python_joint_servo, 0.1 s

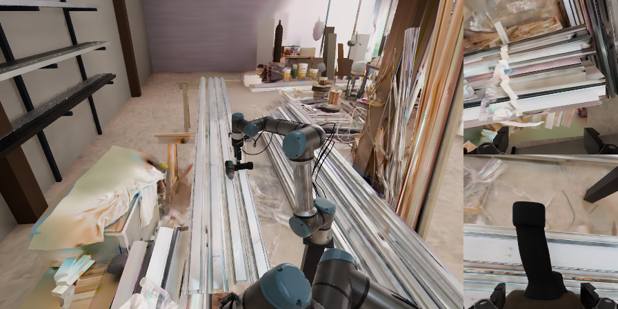R joints 47 -76 86 -100 -90 -64, 525 -683 1000, 0 0 -100, -36 93 0, 88. L joints 73 -127 112 -104 -82 -15, 372 442 1188, 51 -1 -86, 0 100 -2, 88. Camera 255 727 1855, 19 -85 -49, -98 -21 0
right.servo_j([0.828, -1.318, 1.500, -1.753, -1.575, -1.110])
right.gripper.move(0.088)
left.servo_j([1.271, -2.221, 1.950, -1.814, -1.436, -0.266])
left.gripper.move(0.088)

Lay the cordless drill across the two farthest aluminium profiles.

right.servo_j([0.831, -1.306, 1.529, -1.793, -1.580, -1.105])
